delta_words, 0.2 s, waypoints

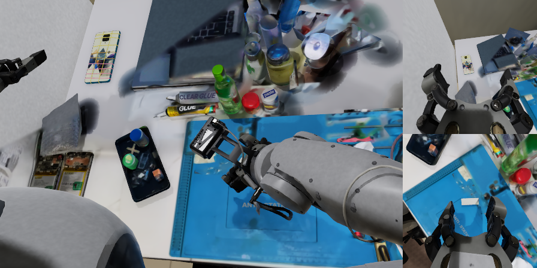R -141 759 313, -52 75 41, 60 -2 80, 77. L -533 547 517, 29 34 90, 96 -3 -29, 121. Camera 820, -25 86 44, 96 27 0

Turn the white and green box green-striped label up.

R left 8 up 2 away 4 tipnear 5 ccw 1 tipright 7 open 5 L right 0
